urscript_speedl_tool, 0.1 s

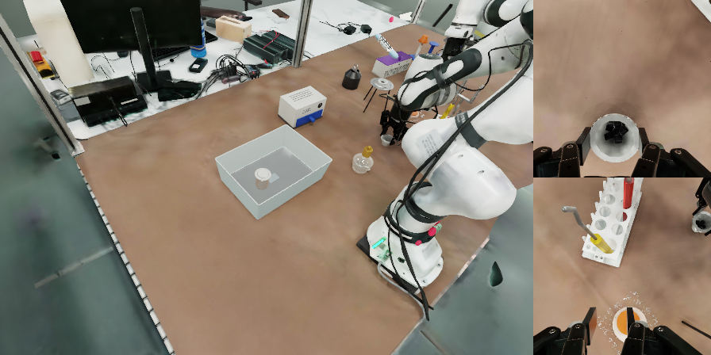R 779 599 1084, -1 95 -31, -100 0 3, 37. L 558 756 894, 1 100 -2, 41 -2 -91, 56. Camera 788, 5 76 65, 100 -7 0

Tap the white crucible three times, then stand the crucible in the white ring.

speedl(in_tool([0.000, 0.000, 0.000, 0.00, 0.00, 0.00]), a=5) # right
rq_move(147) # right
speedl(in_tool([0.000, 0.000, 0.000, 0.00, 0.00, 0.00]), a=5) # left
rq_move(211) # left
